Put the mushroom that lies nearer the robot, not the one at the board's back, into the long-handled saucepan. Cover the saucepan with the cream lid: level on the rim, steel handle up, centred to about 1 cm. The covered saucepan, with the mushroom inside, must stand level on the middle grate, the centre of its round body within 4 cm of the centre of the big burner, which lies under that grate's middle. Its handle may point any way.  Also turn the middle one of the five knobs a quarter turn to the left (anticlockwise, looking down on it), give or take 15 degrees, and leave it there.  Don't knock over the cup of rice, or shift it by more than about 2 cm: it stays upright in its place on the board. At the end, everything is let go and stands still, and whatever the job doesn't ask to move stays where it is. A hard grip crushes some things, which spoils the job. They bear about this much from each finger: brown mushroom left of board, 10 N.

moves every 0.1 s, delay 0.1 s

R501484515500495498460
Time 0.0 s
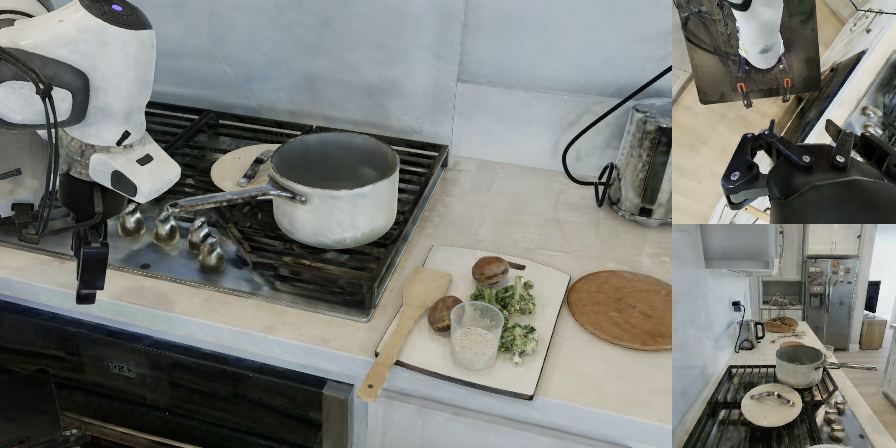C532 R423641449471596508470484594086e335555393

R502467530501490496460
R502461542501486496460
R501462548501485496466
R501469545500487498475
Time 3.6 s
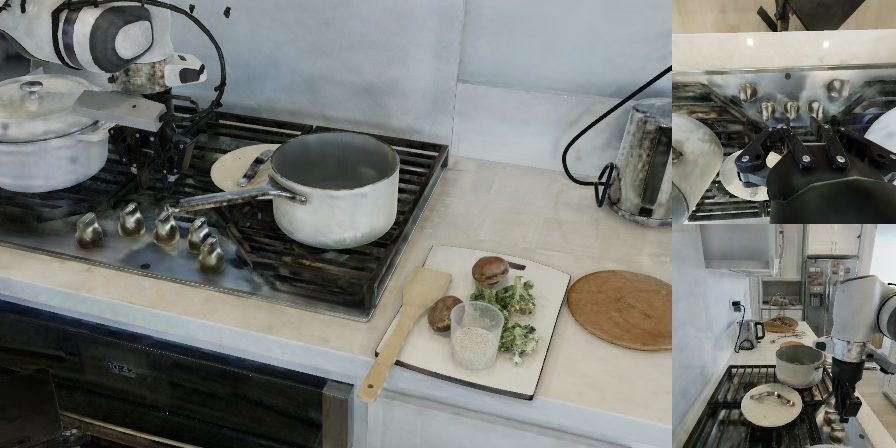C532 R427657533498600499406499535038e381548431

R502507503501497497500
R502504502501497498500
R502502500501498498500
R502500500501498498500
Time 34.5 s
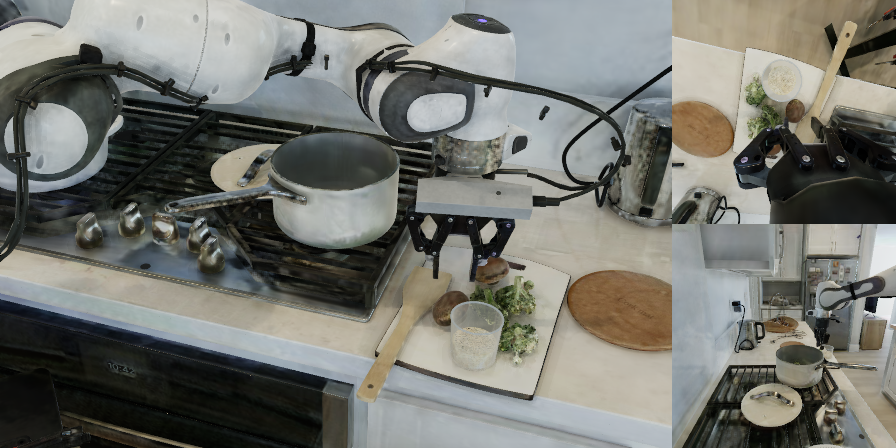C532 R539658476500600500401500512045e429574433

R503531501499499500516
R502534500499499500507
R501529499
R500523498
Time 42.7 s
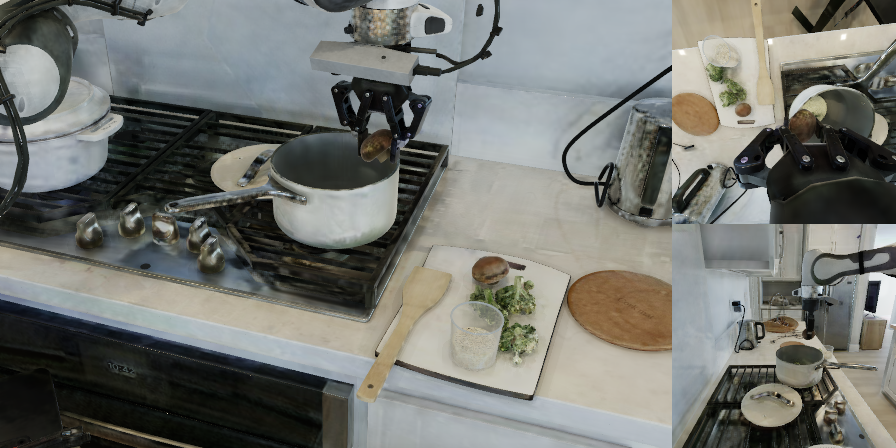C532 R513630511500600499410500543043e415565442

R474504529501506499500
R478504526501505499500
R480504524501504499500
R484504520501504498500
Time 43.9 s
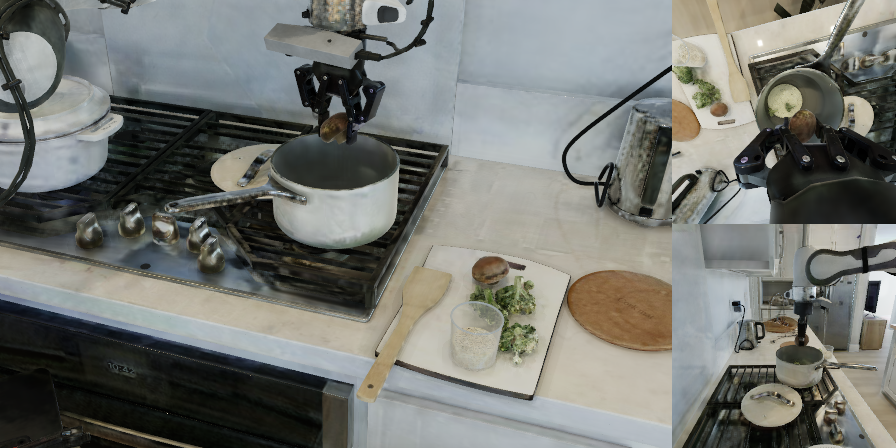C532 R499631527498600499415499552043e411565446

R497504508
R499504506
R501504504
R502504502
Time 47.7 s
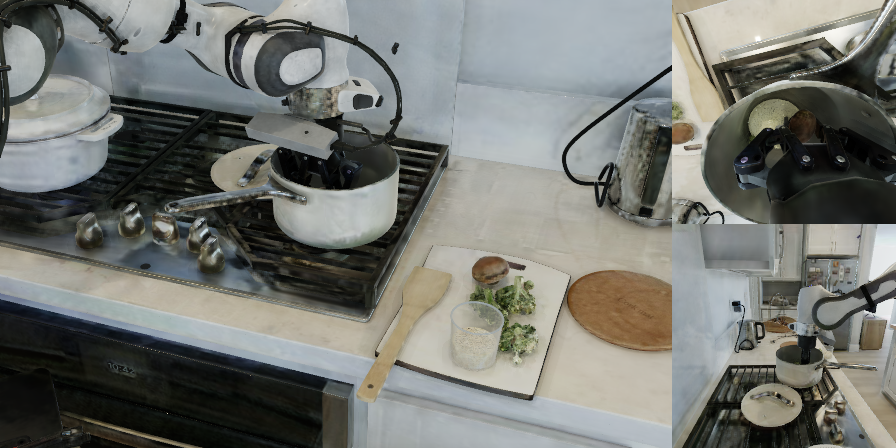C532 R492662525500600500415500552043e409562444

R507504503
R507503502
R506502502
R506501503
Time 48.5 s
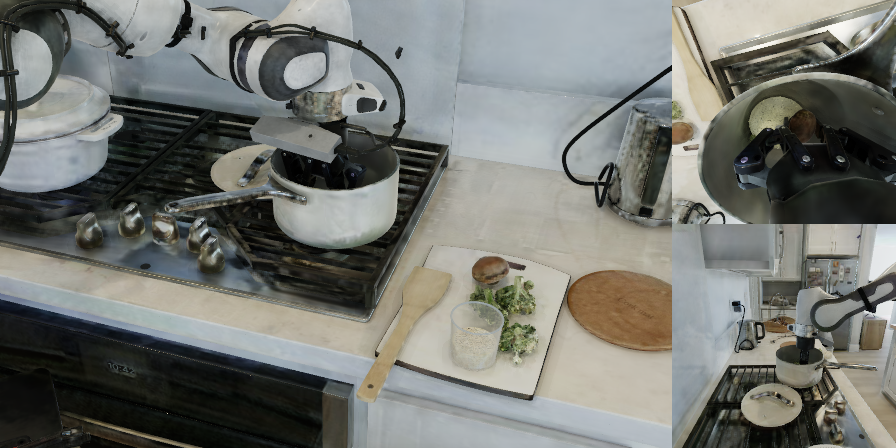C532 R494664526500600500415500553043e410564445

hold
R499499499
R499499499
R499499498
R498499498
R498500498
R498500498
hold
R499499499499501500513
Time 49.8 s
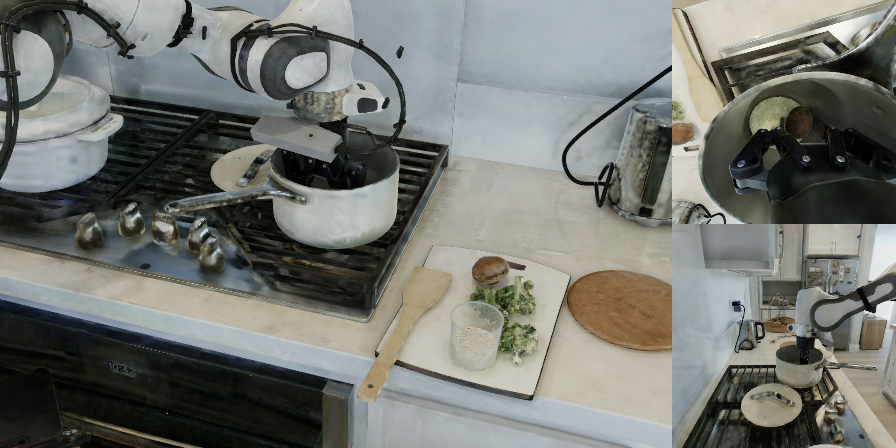C532 R494664526500600500415500553056e410564445

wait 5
R499478500
R499455500
R499435500501500499490
R499424500502500499490
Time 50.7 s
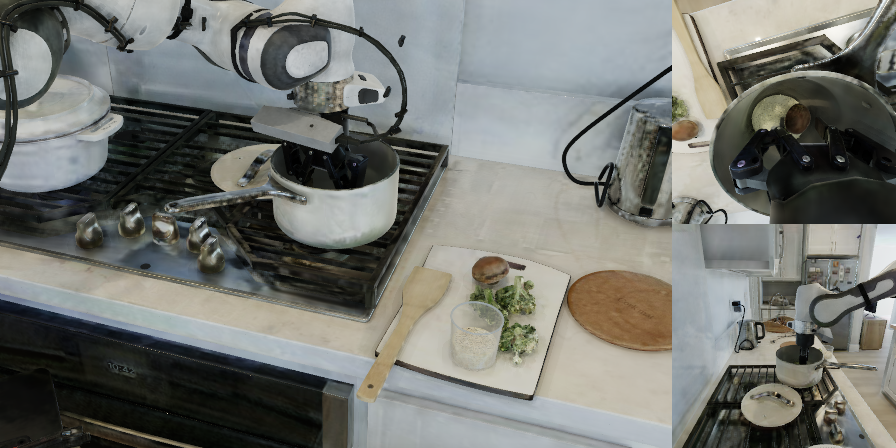C532 R494655526500600499415501553053e409562444

R496425502503500498493
R494431505504500498500
R488454519505500498500
R481473531506500498500
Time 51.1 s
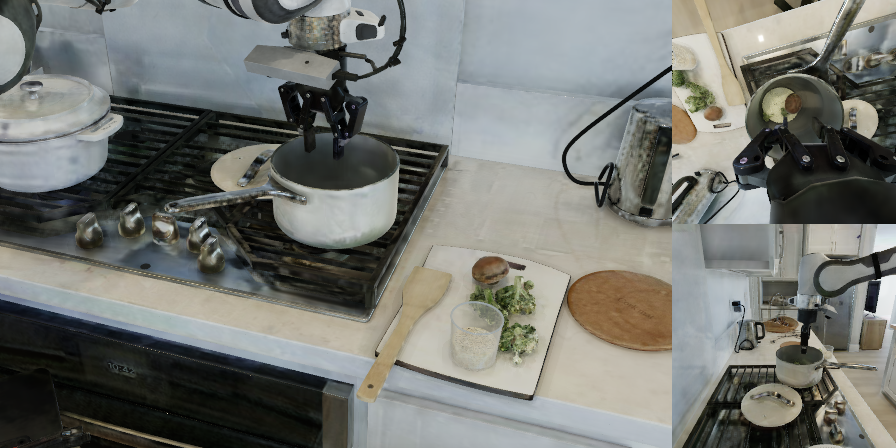C532 R494635527503600501415502553046e405559442

R481490532505501499500
R479502537505501500500
R480506541505501499500
R480508545506501499500
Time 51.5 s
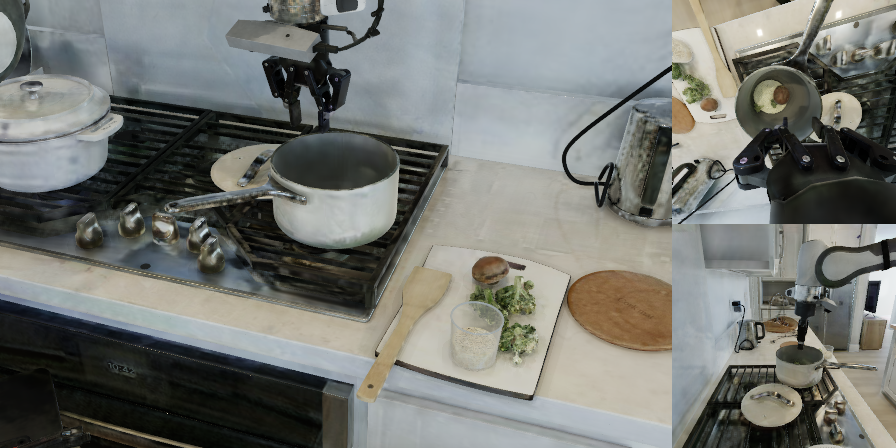C532 R487629535505600504415502553046e402558443

R480510549506501498500
R481511551506501498500
R482511551506501497500
R484514550506501497500
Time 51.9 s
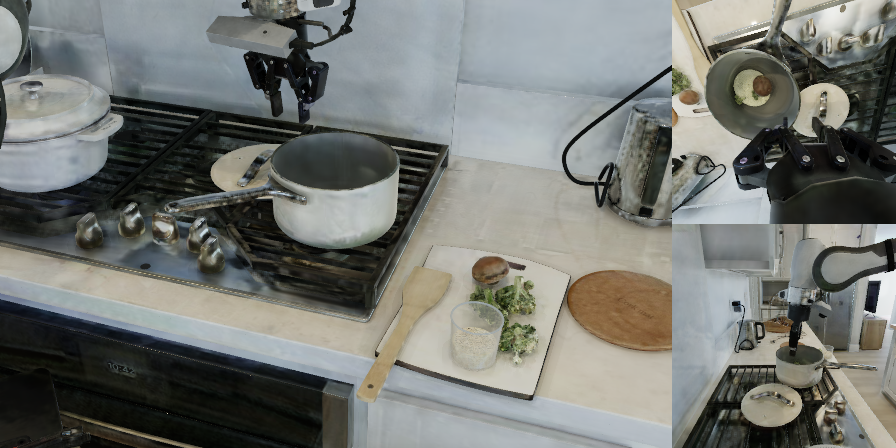C532 R479631548506599508415501553046e401559446

R485516548506501497500
R487517545506501497500
R493514535505502497500
R496514530504502497500
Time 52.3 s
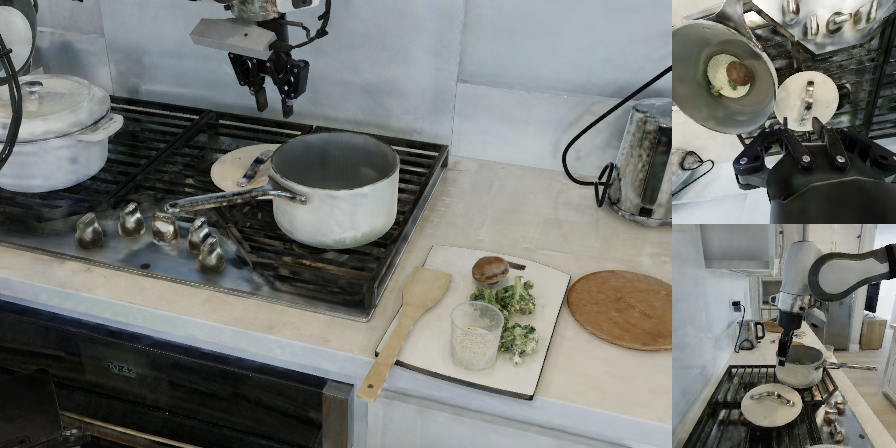C532 R473634558508599512415501553046e400561450

R497513526504501498500
R497513525504501498500
R498512523504501498500
R499511521503501498500
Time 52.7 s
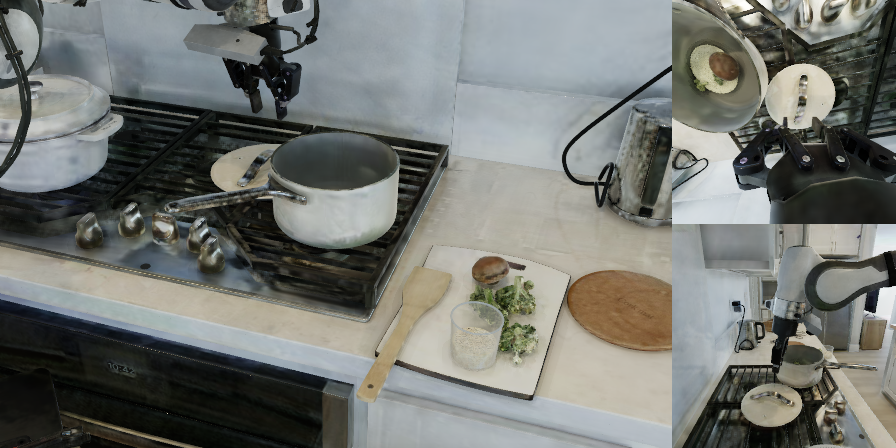C532 R470638564510599513415501553046e400563453

R499510519503501499500
R500509518503501499500
R500508517504501499500
R500508517504501498500
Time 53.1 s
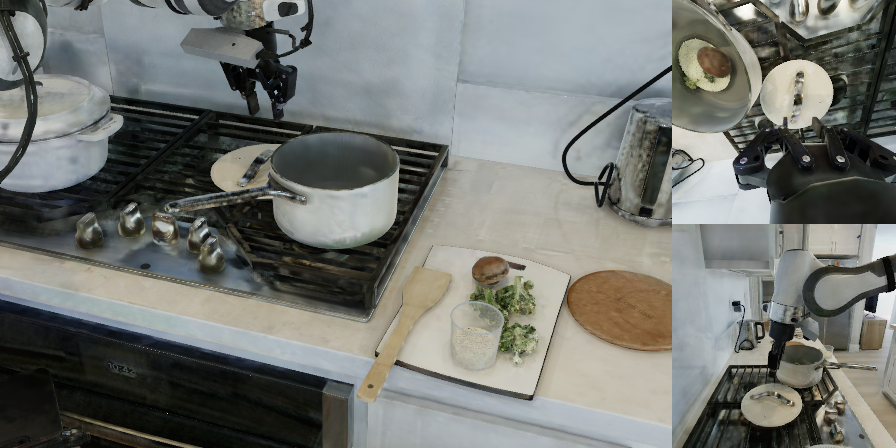C532 R469639567510599514415501553046e400563454

R500508516503501498500
R500507514503501499500
R501506512
R503504510
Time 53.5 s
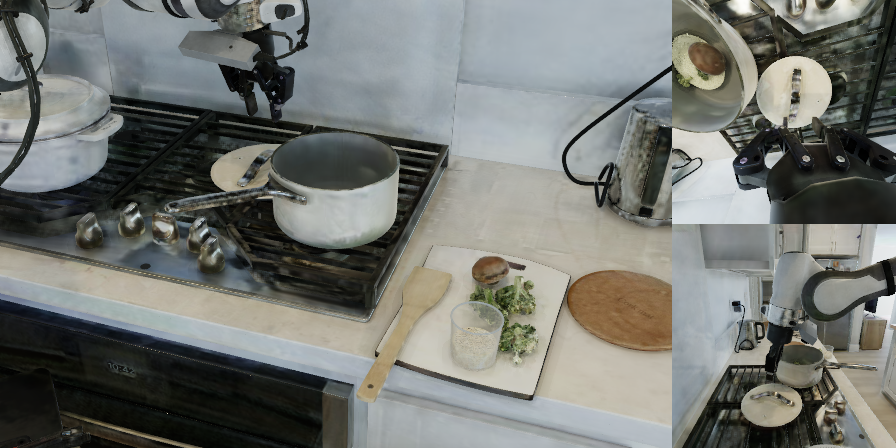C532 R468641569511598514415501553046e400564455

R504503509
R503503509
R503503507
R502503505
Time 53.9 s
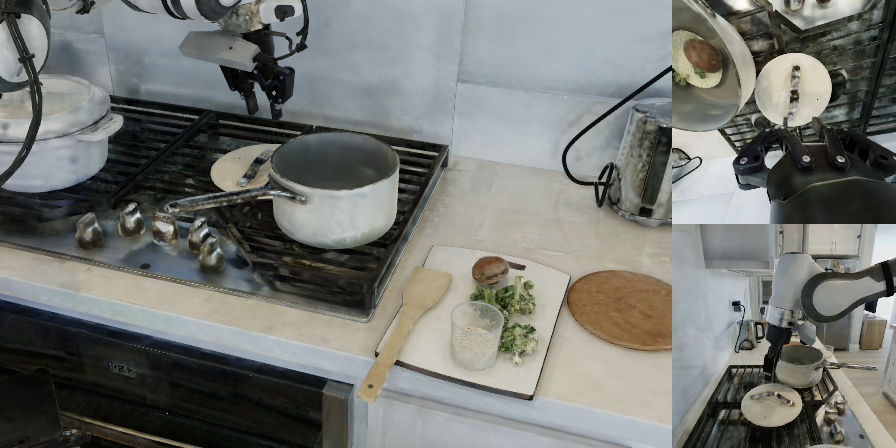C532 R468641571511598516416501554046e401565455

R502502502
hold
hold
hold
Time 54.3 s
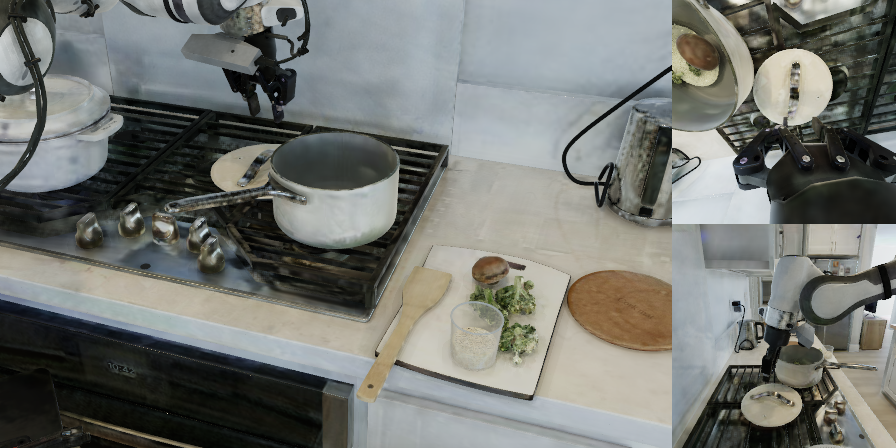C532 R469642572511598517416500554046e402565456

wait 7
R500514496
R500529493499501500500
R500537492
R500546492
R501549494
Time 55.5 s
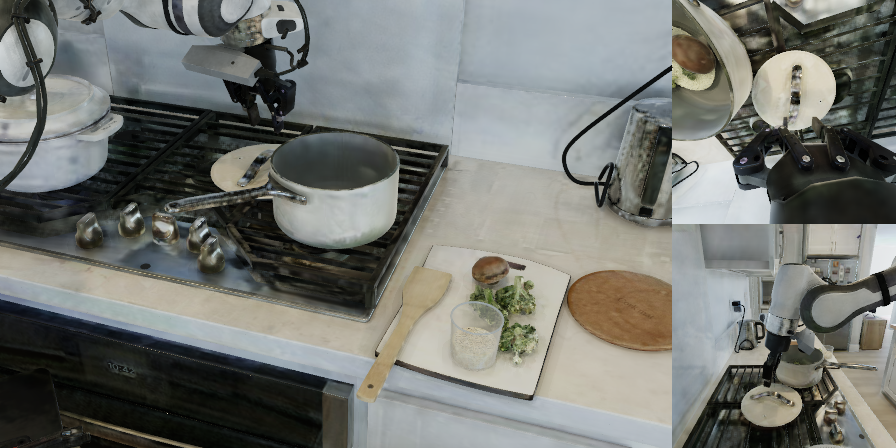C532 R469648571511598516416500554046e402566456

R501538495
R501527495
R502516496
R502508496
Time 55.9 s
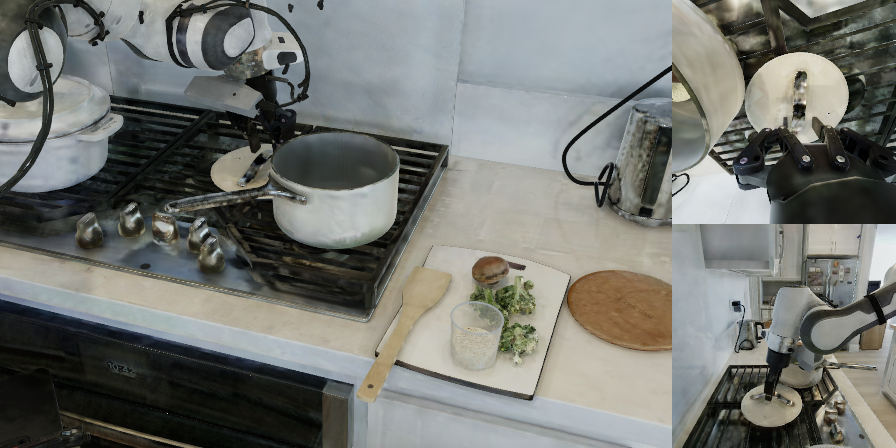C532 R468660570511598516416500554046e403568457

R502504496
R502502496
R502502496
R502502496500501499460
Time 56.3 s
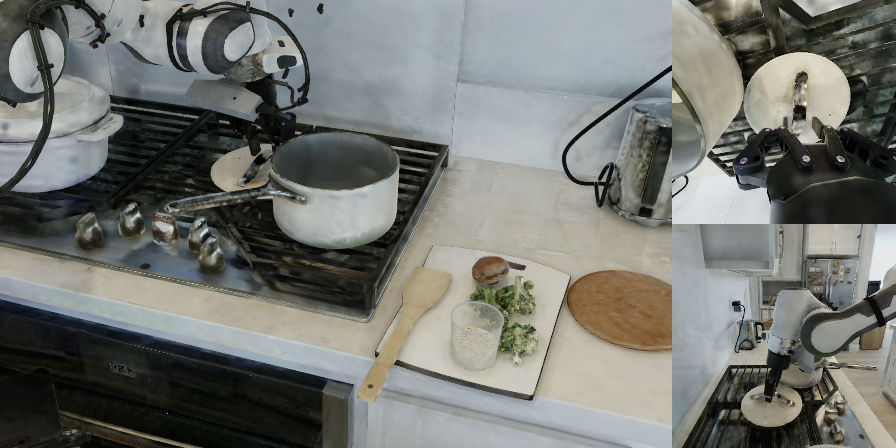C532 R468661570511598516416500554046e404568457

R502502496500501499460
R502502496500501499460
R501500497500501499467
R499499498500501499477
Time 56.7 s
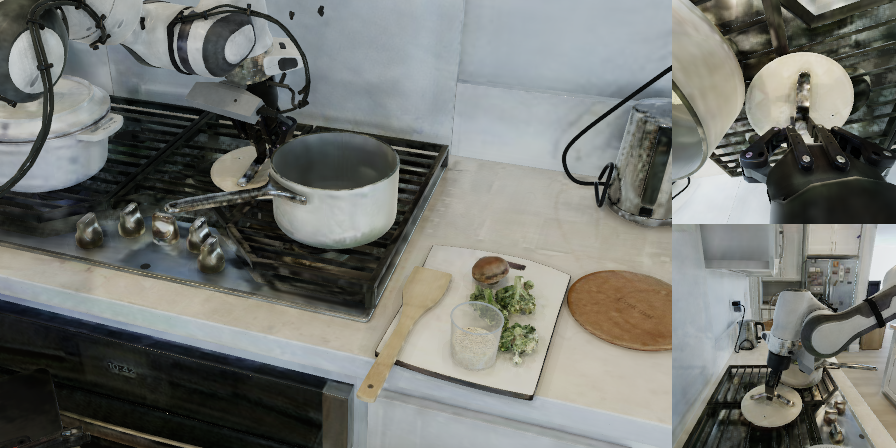C532 R469661570511598516416500555022e404568457

R499499498500500500477
R499499498500500500477
R499499498
R499499498
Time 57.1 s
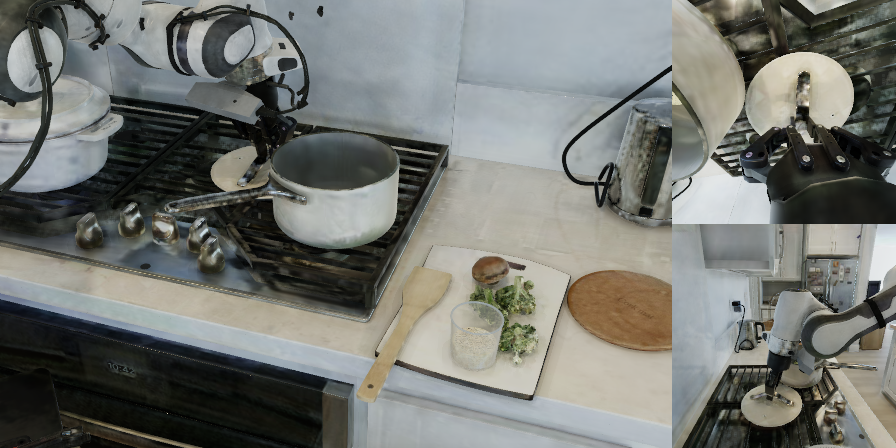C532 R469661570512598517417501555022e403568457

R499499498
hold
R496494503
R494489507
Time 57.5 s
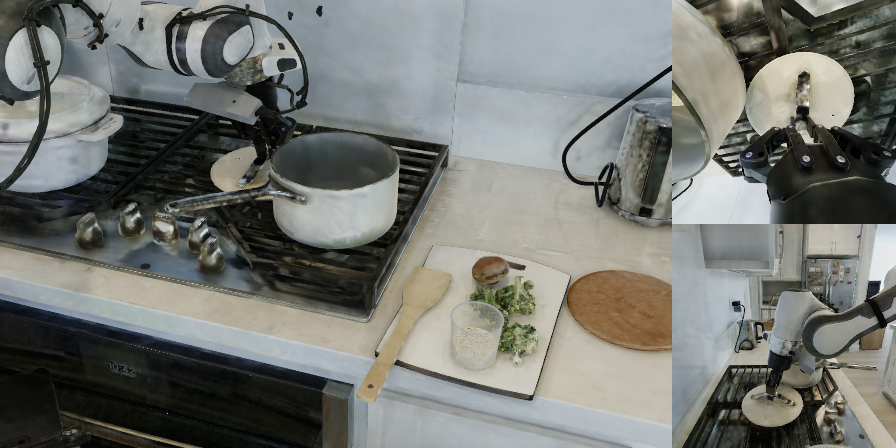C532 R469661569512598516417501556022e403567457

R489474515
R485460521
R488439520501503501490
R492425516502505502490
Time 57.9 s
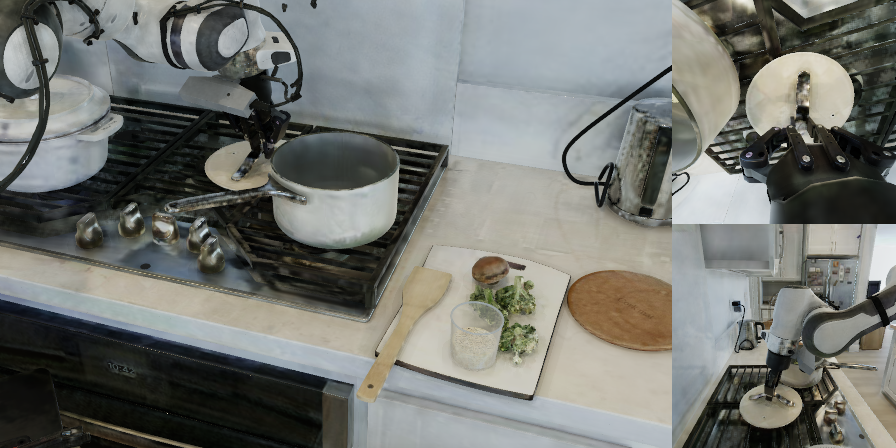C532 R466658572512598516416501555022e402567457

R497416510502507502490
R500414506503508503490
R501417504503508504490
R501421503504508505490
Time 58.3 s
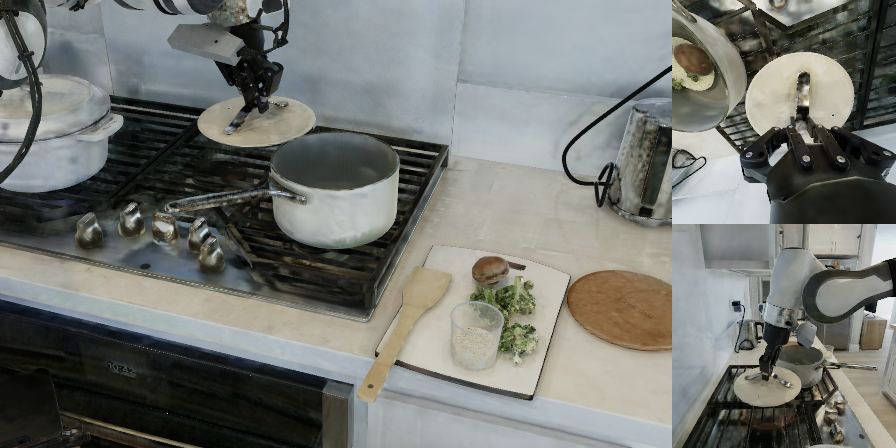C532 R465636574513598517420500560022e399564456

R509443493504508506490
R518463482504508506490
R519480480503506505490
R523492474503505505490
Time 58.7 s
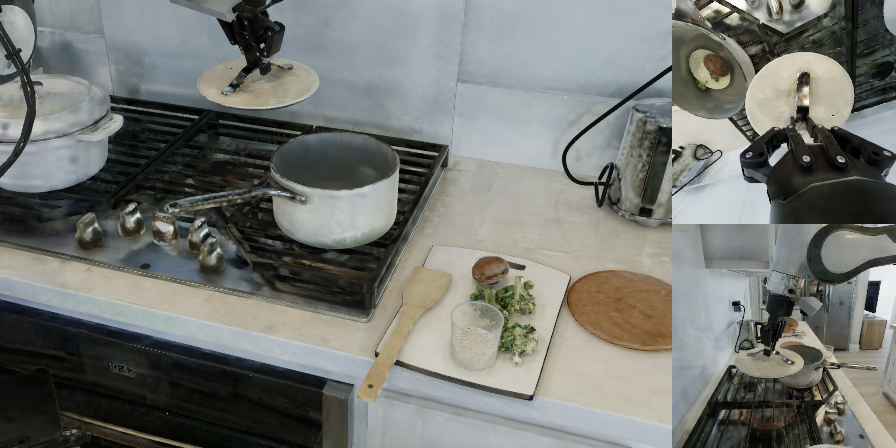C532 R468620570513597519425497566022e398562453

R522498470503504505490
R521499466503504505490
R523498464504503504490
R523497464505503503490
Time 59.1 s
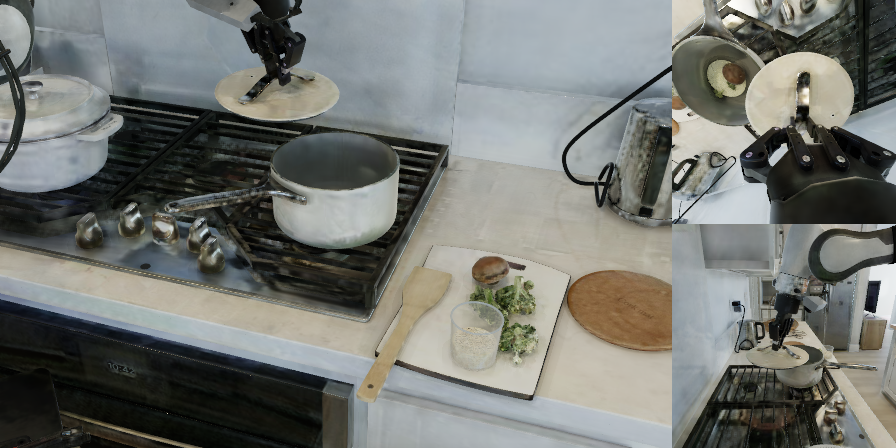C532 R477621561510598518430494571022e400560449

R523497465505503503490
R522498465505503503490
R522500467505503502490
R521500470506502502490
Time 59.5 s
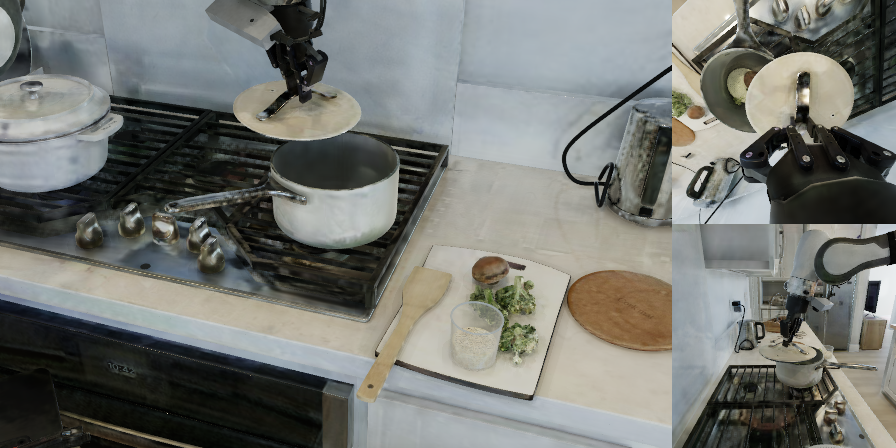C532 R486624548509598519434492575022e400558444

R514498480505501502490
R510499485505500502490
R508499490505500501490
R507499493505500501490
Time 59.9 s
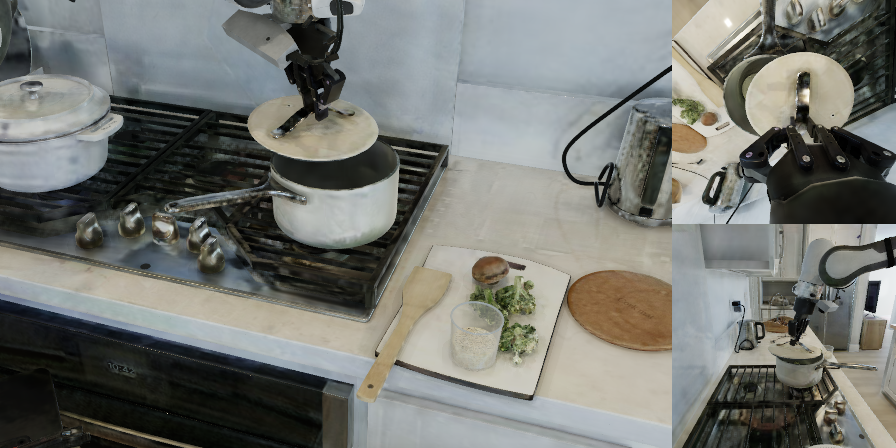C532 R492626539508598520438490577022e401556440

R507498494505500501490
R506496496505499501490
R505495498504499500490
R505494499504499500490
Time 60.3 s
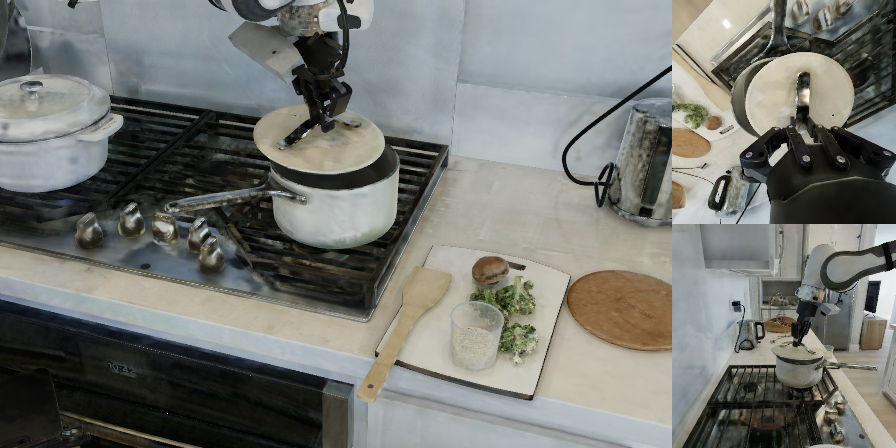C532 R494629535508598520439489579022e401556439

R504493500504499500490
R504493500504499500490
R505493500505498500490
R503491502505498500490
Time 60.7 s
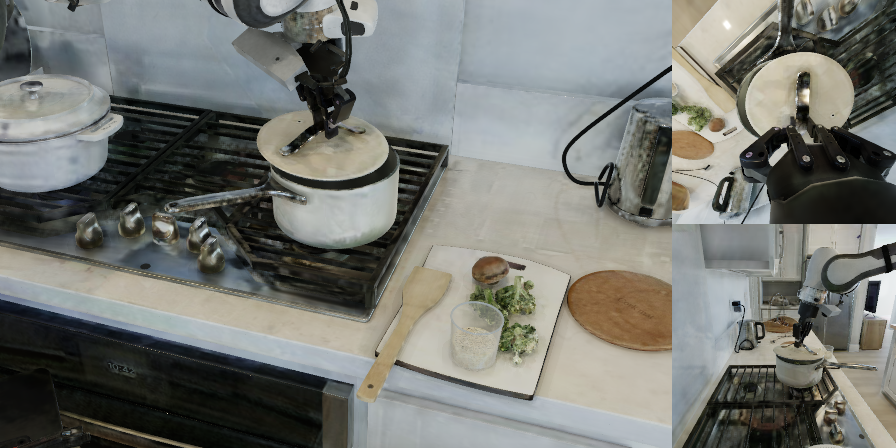C532 R495631533508598520440489579022e401555438

R502490504504498500490
R500489506504498500490
R500489508504498500490
R500489508504498500490
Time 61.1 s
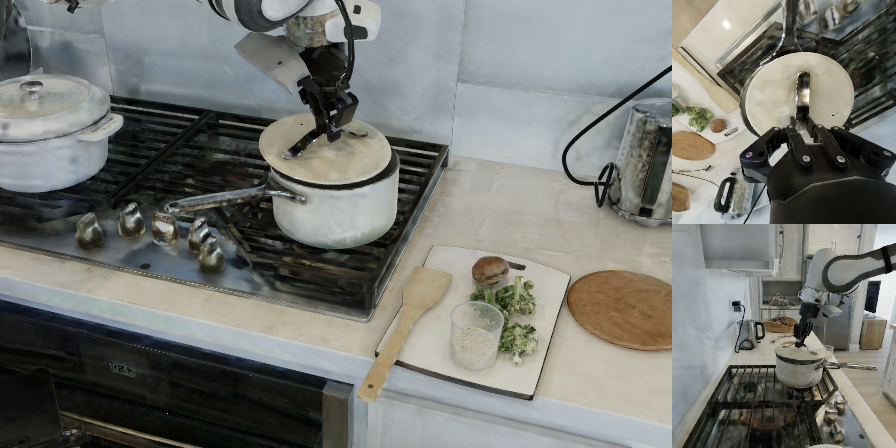C532 R496631532508598521440488579022e401555437

R500489508504498500490
R500490507503498500490
R501492505
R501495504
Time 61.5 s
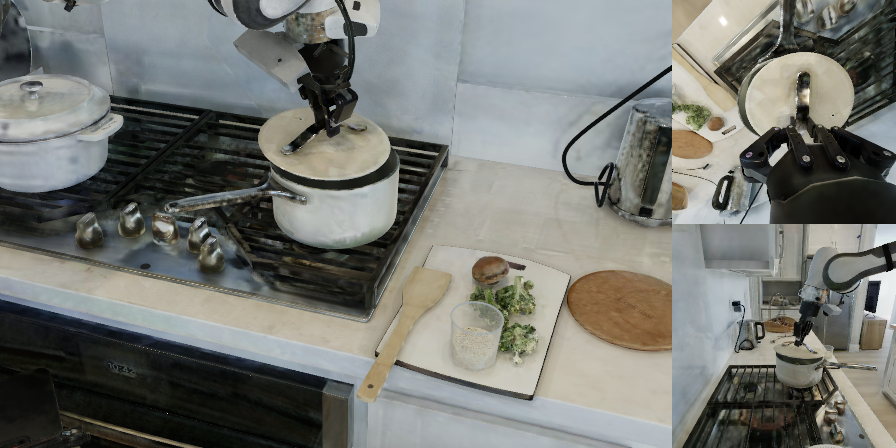C532 R496629533508597523439486578022e400555437

R501498504
R501500503
R501501502
R501502502
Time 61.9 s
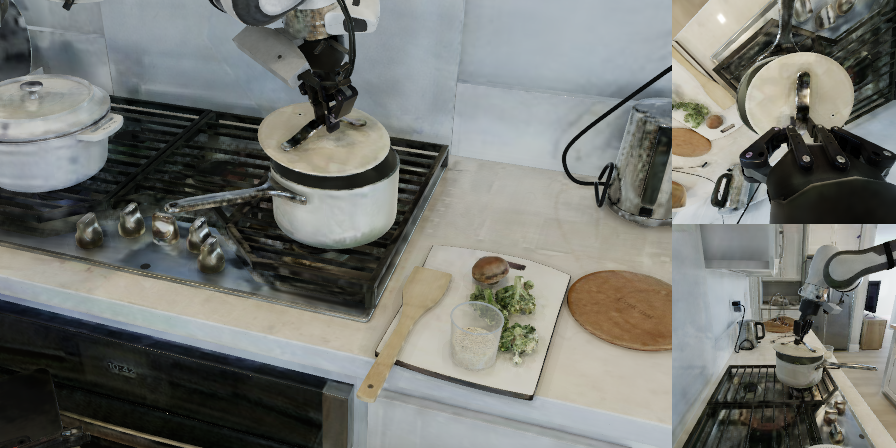C532 R496628533508597524439485578022e400555437

R502502501
R502502501
R502502501
R501502501
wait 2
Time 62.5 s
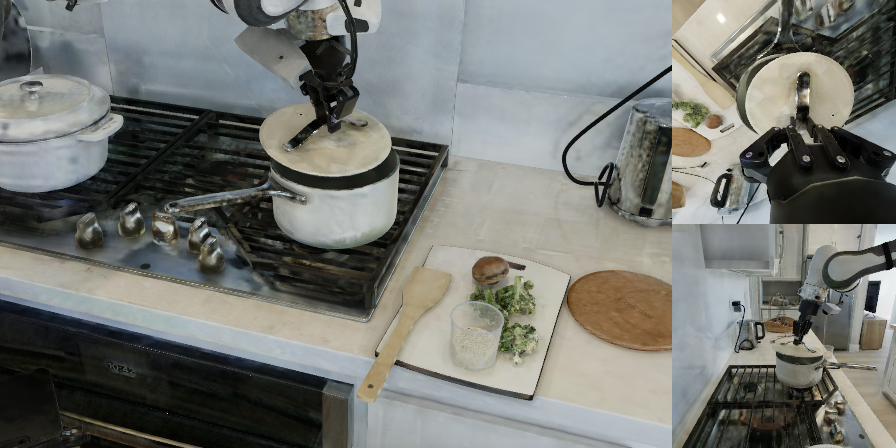C532 R496628534508597524439485578022e401555437

hold
hold
hold
hold
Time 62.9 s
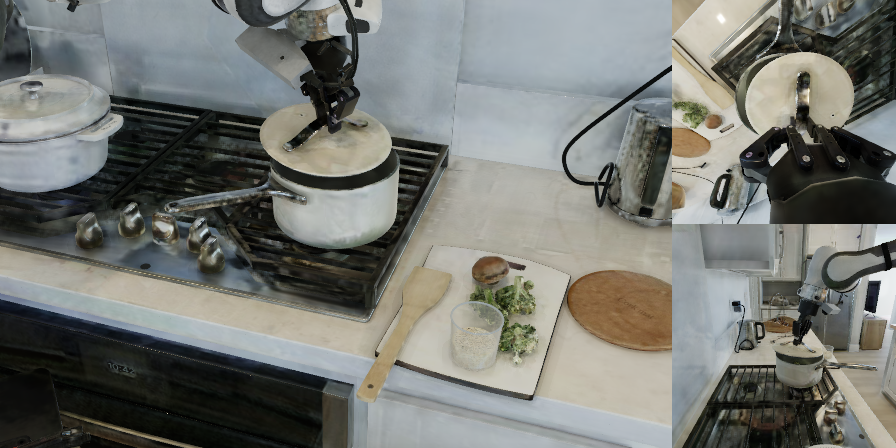C532 R496629534508597524439485578022e401555437

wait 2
R501504496
R503508494
R505508491
R506507489
